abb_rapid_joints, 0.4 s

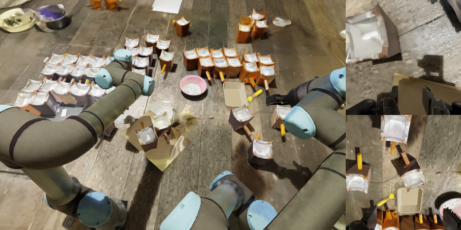R joints 44 -126 112 -96 -70 -42, 377 -371 400, 46 1 -89, 0 100 1, 88. L joints 71 -81 102 -97 -87 102, 486 298 156, -21 13 -97, 84 -49 -25, 36. Camera -101 21 1009, 55 2 -83, 5 -100 1
T_ROB_R: MoveAbsJ [43.9,-125.9,111.6,-95.7,-70.3,-41.8], vmax, fine, tool0;
T_ROB_R: g_MoveTo 87.6;
T_ROB_L: MoveAbsJ [71.5,-80.6,101.9,-97.3,-87.0,102.1], vmax, fine, tool0;
T_ROB_L: g_MoveTo 35.8;

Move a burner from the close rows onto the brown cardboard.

T_ROB_L: MoveAbsJ [86.0,-85.3,108.9,-110.0,-89.2,105.1], vmax, fine, tool0;
T_ROB_L: g_MoveTo 35.9;
